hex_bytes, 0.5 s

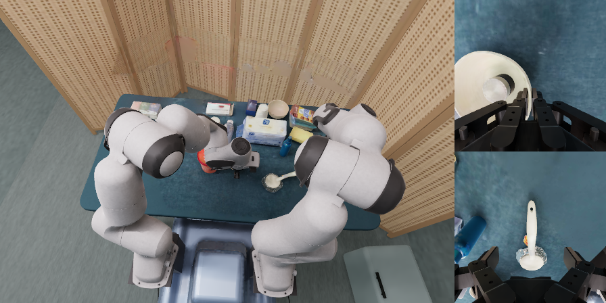R 404 975 530, -33 94 -10, 30 0 -95, 85. L 68 1077 530, 1 98 20, -6 20 -98, 4. Camera 1131, 2 86 50, 100 -2 0

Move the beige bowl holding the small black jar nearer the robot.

8008008008008008000008097FE7F0800800800951
